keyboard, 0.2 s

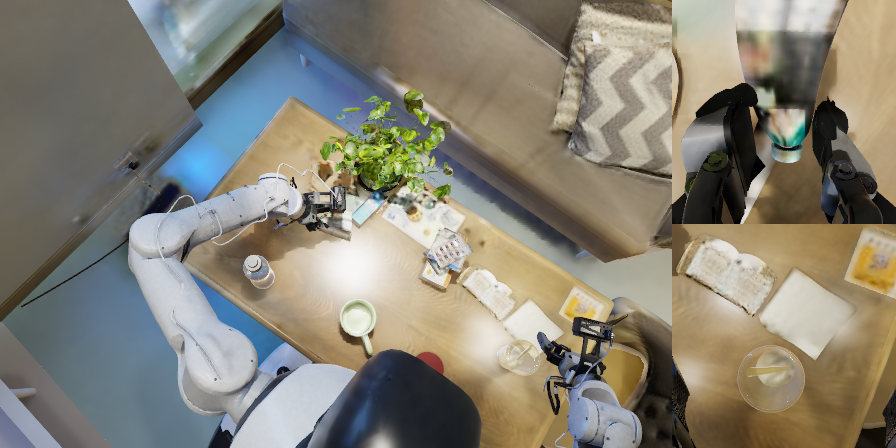R 523 1098 23, 16 75 65, 97 0 -24, 119. L -39 1289 365, 49 87 2, 4 0 -100, 31. Camera 1377, 0 97 26, 100 0 0

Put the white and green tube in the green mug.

L> d4 r12 s24 x11
